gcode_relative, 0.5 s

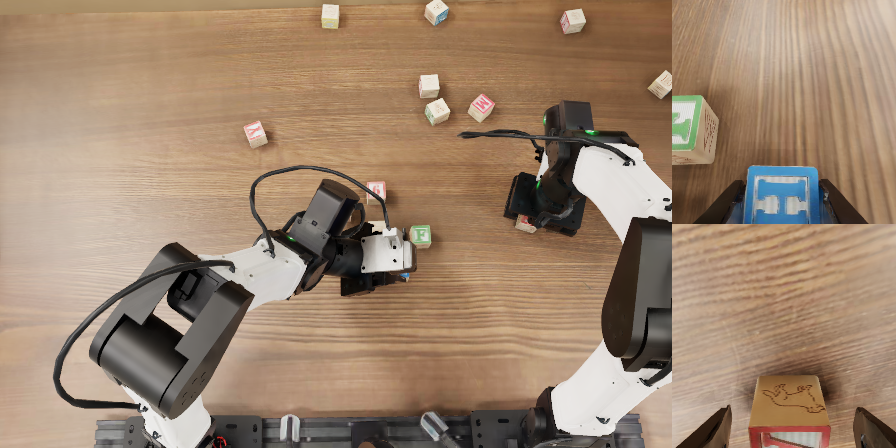R 326 -276 22, -1 0 -100, -34 -94 1, 59. L 248 -56 28, -3 -78 -63, -100 2 2, 30. Camera 41 26 898, 31 1 -95, -2 -100 -2

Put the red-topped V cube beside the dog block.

T1 G91 G1 X0.0 Y0.0 Z0.0 A0.0 B0.0 C0.0 S0.0
T2 G91 G1 X0.0 Y-0.1 Z1.4 A-0.3 B-0.3 C-0.1 S42.1
